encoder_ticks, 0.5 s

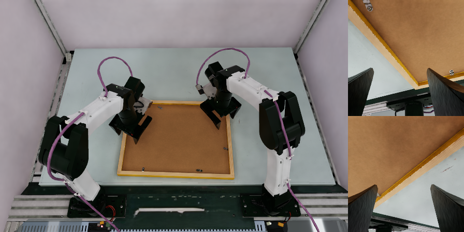R joints 24 115 89 -63 0 -13, 321 -168 60, 2 1 -100, 60 -80 0, 75. L joints -23 95 67 -58 0 7, 251 206 71, 6 -2 -100, -49 -87 -1, 76. Camera -175 19 946, 50 1 -86, 0 -100 -1
2327,3362,3061,1335,2045,1902,75,1782,3134,2813,1389,2047,2127,76

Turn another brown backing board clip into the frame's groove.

2351,3452,3221,1262,2031,1623,76,1870,3247,2927,1394,2038,1922,76
